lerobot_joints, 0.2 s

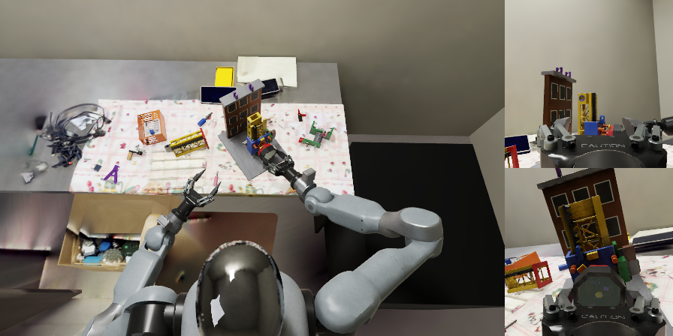R joints 7 36 -78 96 89 26 6, 599 -96 81, 80 56 -23, 50 -82 -27, 72. L joints 72 -51 -15 -101 -38 -26 25, 471 122 149, 73 -65 22, -67 -75 -1, 77. Camera -1 -19 1221, 43 -1 -90, -2 -100 0
{"right_j1.pos": 7.1, "right_j2.pos": 35.9, "right_j3.pos": -78.1, "right_j4.pos": 95.6, "right_j5.pos": 88.9, "right_j6.pos": 26.1, "right_j7.pos": 6.1, "right_grip.pos": 72, "left_j1.pos": 72.2, "left_j2.pos": -51.2, "left_j3.pos": -14.8, "left_j4.pos": -100.6, "left_j5.pos": -38.1, "left_j6.pos": -26.1, "left_j7.pos": 24.6, "left_grip.pos": 77}

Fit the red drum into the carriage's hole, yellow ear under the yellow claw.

{"right_j1.pos": 7.0, "right_j2.pos": 36.5, "right_j3.pos": -78.0, "right_j4.pos": 95.0, "right_j5.pos": 89.0, "right_j6.pos": 26.0, "right_j7.pos": 6.3, "right_grip.pos": 31, "left_j1.pos": 72.2, "left_j2.pos": -51.2, "left_j3.pos": -14.8, "left_j4.pos": -100.6, "left_j5.pos": -38.1, "left_j6.pos": -26.1, "left_j7.pos": 24.6, "left_grip.pos": 77}
